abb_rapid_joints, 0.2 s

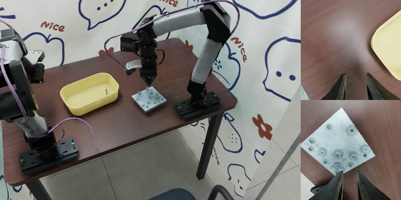R joints 52 79 56 -68 0 -12, 129 -141 112, -2 -2 -100, 90 -43 -1, 17. L joints 0 66 53 -56 11 25, 252 276 164, 37 -20 -91, -47 -88 0, 24. Camera -623 190 828, 64 -29 -71, -41 -91 0
T_ROB_R: MoveAbsJ [52.4,79.2,56.0,-68.3,-0.1,-12.2], vmax, fine, tool0;
T_ROB_R: g_MoveTo 17.3;
T_ROB_L: MoveAbsJ [-0.1,65.5,53.3,-55.8,11.4,25.5], vmax, fine, tool0;
T_ROB_L: g_MoveTo 23.6;

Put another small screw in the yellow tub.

T_ROB_R: MoveAbsJ [50.2,70.7,43.0,-62.9,-0.3,-10.1], vmax, fine, tool0;
T_ROB_R: g_MoveTo 15.8;
T_ROB_L: g_MoveTo 24.0;
